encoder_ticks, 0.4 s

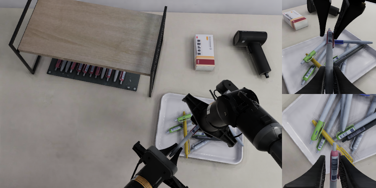R joints 25 98 -63 6 51 64, 300 -146 127, 13 15 -98, -65 -73 -20, 19. L joints -74 112 -41 -43 -47 16, 227 -82 120, 70 -60 -38, -65 -76 0, 9. Camera 81 0 877, 37 2 -93, 5 -100 0
2331,3162,1332,2112,2633,2773,19,1203,3321,1579,1564,1517,2226,9

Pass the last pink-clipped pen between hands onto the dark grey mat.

2323,3129,1310,2105,2683,2761,20,1167,3323,1633,1526,1462,2196,0
